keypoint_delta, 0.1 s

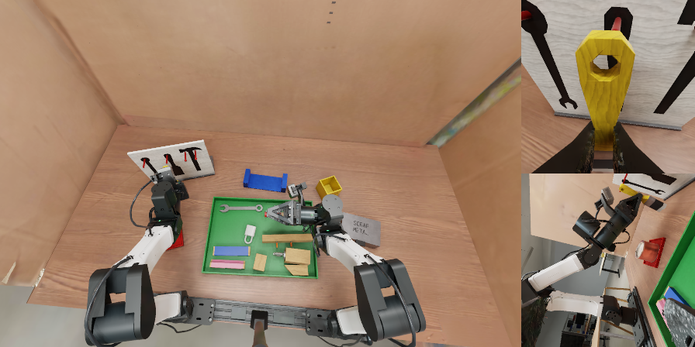R 36 667 227, -100 1 5, 2 97 25, 96. L -323 736 375, -29 42 86, 95 1 31, 16. Camera 881, 1 87 48, 100 -1 0

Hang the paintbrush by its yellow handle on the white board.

R500500500500495499500504501 L500496509486496497516497507
